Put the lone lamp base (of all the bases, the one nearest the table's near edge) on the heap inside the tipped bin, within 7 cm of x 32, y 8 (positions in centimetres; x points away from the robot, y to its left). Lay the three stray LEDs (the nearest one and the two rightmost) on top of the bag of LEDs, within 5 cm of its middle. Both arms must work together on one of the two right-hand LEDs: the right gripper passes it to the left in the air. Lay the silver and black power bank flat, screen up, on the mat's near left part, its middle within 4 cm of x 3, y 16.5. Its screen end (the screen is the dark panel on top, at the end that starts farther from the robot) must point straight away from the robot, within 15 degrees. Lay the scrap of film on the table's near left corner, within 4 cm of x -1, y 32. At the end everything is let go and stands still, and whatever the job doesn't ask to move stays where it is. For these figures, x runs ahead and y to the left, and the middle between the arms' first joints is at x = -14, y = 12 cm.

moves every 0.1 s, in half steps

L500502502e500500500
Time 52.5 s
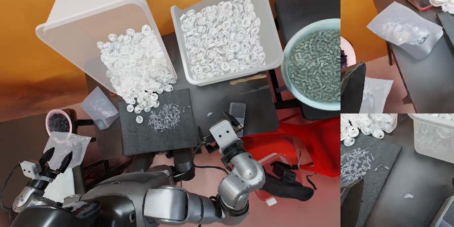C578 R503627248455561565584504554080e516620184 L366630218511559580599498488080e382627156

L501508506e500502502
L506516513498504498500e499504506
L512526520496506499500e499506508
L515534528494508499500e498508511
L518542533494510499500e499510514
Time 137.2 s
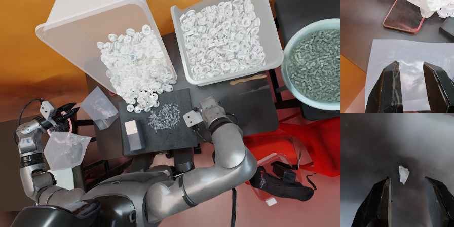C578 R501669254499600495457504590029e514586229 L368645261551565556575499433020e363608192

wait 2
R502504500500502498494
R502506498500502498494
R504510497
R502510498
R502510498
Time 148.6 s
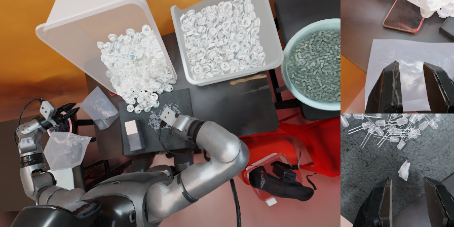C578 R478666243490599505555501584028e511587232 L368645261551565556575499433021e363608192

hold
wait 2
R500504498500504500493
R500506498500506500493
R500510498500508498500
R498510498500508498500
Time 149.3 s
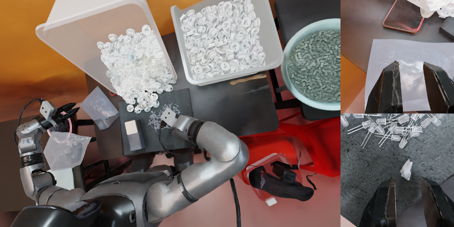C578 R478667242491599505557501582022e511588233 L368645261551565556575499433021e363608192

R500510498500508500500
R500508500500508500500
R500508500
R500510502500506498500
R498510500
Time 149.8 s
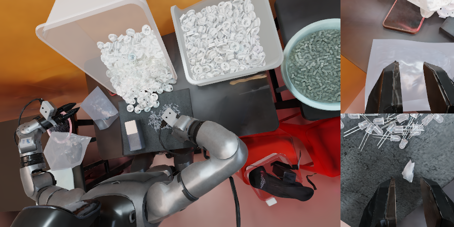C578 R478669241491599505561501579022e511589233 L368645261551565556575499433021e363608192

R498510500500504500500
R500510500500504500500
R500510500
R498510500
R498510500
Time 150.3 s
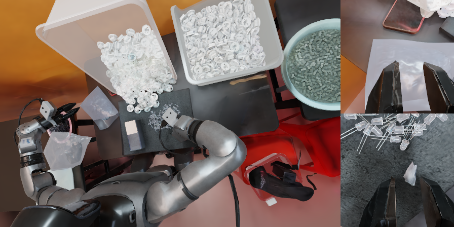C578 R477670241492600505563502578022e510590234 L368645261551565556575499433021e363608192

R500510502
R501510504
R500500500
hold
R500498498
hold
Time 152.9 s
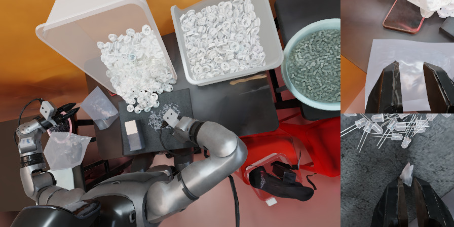C578 R478671240491599505564502577010e511591233 L368645261551565556575499433021e363608192

hold
R503500506500484500500
R507504507502470500500
R514508510502458500500
R518508511504456497500
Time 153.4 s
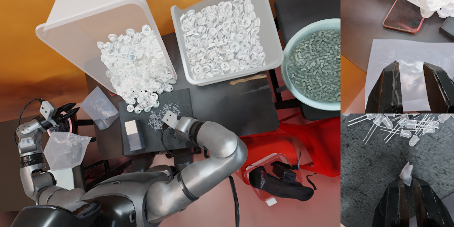C578 R478671240488599502550505587009e511590233 L368645261551565556575499433021e363608192

R525506512503456495500
R527502511505458495500
R526502509505472493500
R525500505503474493500
R521500502501474494500
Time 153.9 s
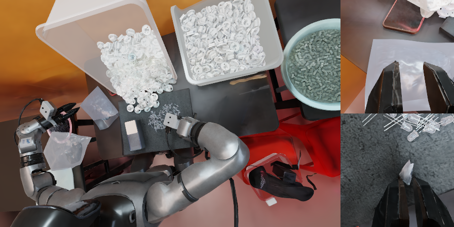C578 R481671242488599501527502596009e511589232 L368645261551565556575499433021e363608192

R521500502501472496500
R517500503502472498500
R515502505502472498500
R513502506500472498500
R511502506500480498500
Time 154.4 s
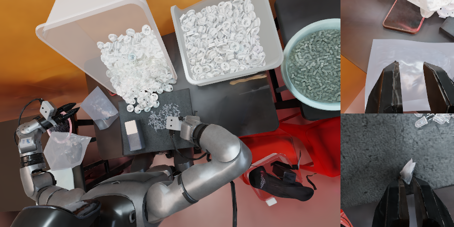C578 R483670242488599499508502600008e512588231 L368645261551565556575499433021e363608192

R513502506502480498500
R515500505502478498500
R516500507504474497500
R514502508502482498500
R511502506502480498500
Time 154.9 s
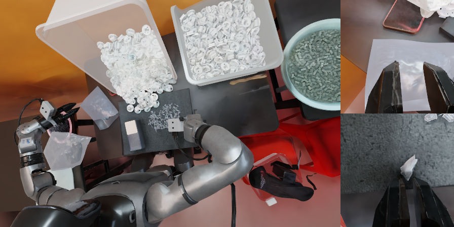C578 R484670243488599497491502600008e513587230 L368645261551565556575499433021e363608192

R514502508502478498500
R516500509504474497500
R516500509504482497500
R511500506502490498500
R507500503
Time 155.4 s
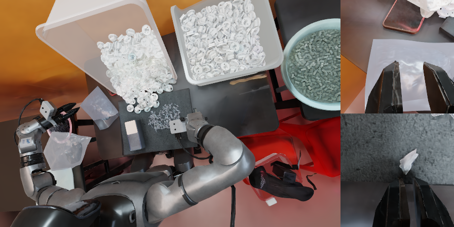C578 R486670243488599496478501598008e513586230 L368645261551565556575499433021e363608192

R507500503
R505502503
R500500500
hold
hold
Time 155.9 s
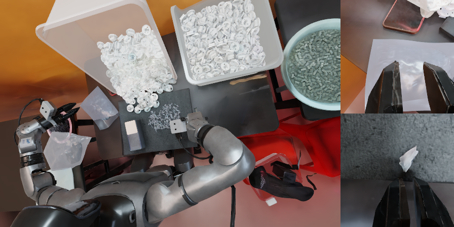C578 R486670244489599496478501598008e513586230 L368645261551565556575499433021e363608192

hold
hold
hold
hold
hold
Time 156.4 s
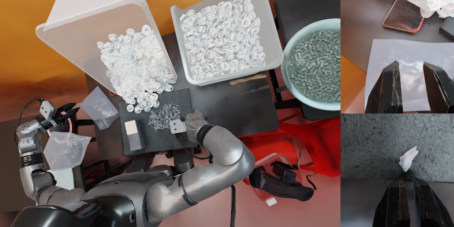C578 R486670244490599496478501598008e513586230 L368645261551565556575499433021e363608192

R500498500498500502513
R500496500498500502513
R494496501500512500508
R492498501504522497500
R490498500503526495500
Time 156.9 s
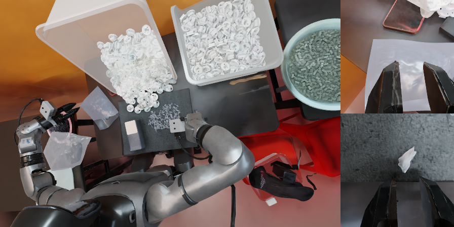C578 R486670244490599498485501599020e513586230 L368645261551565556575499433021e363608192

R487502498502524498500
R489506498501526496500
R489508498502526498500
R491504496500520498500
R493502493500520498500
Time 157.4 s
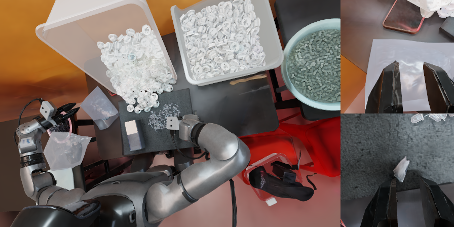C578 R484671244493600502502499600020e511588233 L368645261551565556575499433021e363608192

R491500494499522496500
R488500492499524496500
R490500492498520498500
R493502493500520498500
R491506496500522498500
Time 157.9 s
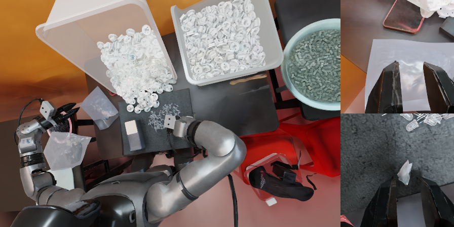C578 R482671243496600503517497599020e510589234 L368645261551565556575499433021e363608192

R487508496500524498500
R489506494498520500500
R491504494498512500500
R495500493498506502500
R495498493
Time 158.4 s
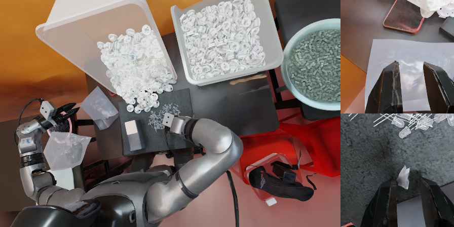C578 R481671244498600505526496596020e508590236 L368645261551565556575499433021e363608192

R495498493
R497498494498500500488
R500502498498500500488
R500502500498500500494
hold
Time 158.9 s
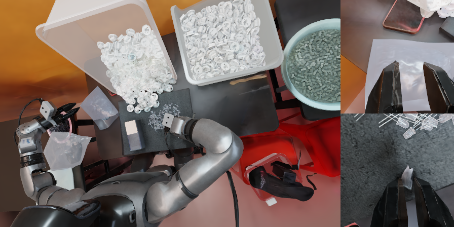C578 R481671243498600504527497596010e508590235 L368645261551565556575499433021e363608192

hold
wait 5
R500500500
hold
hold
hold
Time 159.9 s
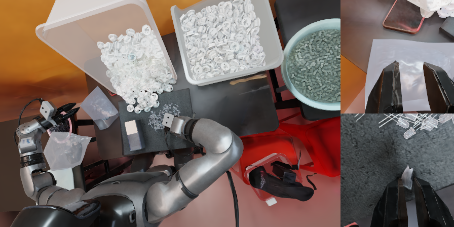C578 R481671243498600503527497596010e508590235 L368645261551565556575499433021e363608192

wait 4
R504500501500490500500
R509498502500482500500
R513498504500478500500
R515498503500480500500
R515498503500480500500
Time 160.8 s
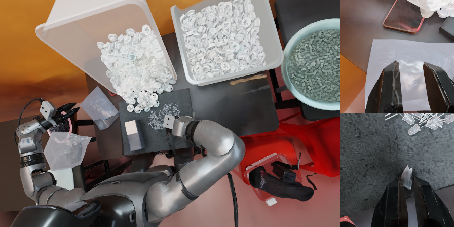C578 R482670243496600502515499599009e509589235 L368645261551565556575499433021e363608192

R515498503500480500500
R515498503500480500500
R515498503500480500500
R514498501500482498500
R513500502500482498500
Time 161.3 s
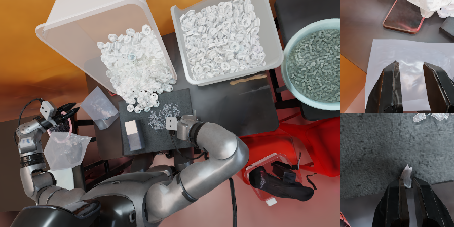C578 R484670243495600501500499600008e511587233 L368645261551565556575499433021e363608192

R513500502500482500500
R515498503500482500500
R515498503500482500500
R513498504500484500500
R509500502500490500500
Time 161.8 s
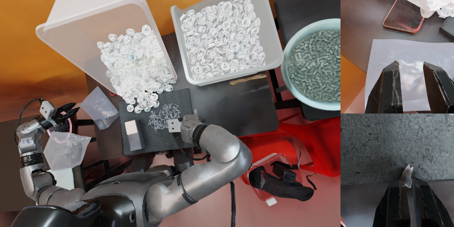C578 R486670243494600499487500599008e512587231 L368645261551565556575499433021e363608192

R507500503
R505500503
R505500503
R500500500
hold
hold
